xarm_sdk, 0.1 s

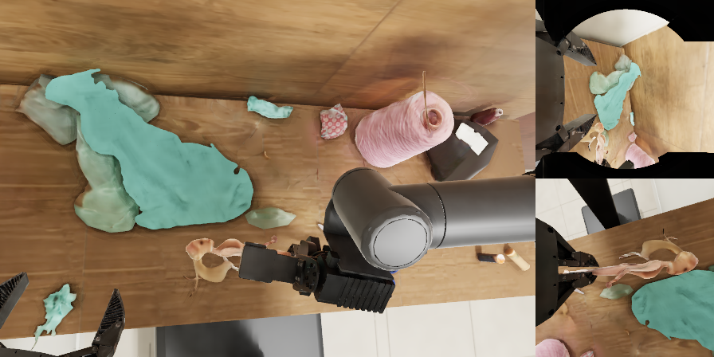R 252 -4 63, 2 -4 -100, 97 -22 3, 11. L 256 334 184, 77 -22 -60, -24 -97 4, 108. Camera 305 200 702, 15 -24 -96, -3 -97 24
right.set_servo_cartesian([252.3, -4.0, 62.8, 178.4, 1.8, 77.1])
right.set_gripper_position(90)
left.set_servo_cartesian([255.6, 334.5, 183.6, 176.3, -52.8, -11.2])
left.set_gripper_position(850)

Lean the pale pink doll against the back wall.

right.set_servo_cartesian([295.6, -8.9, 83.9, 176.4, -9.7, 65.7])
right.set_gripper_position(0)
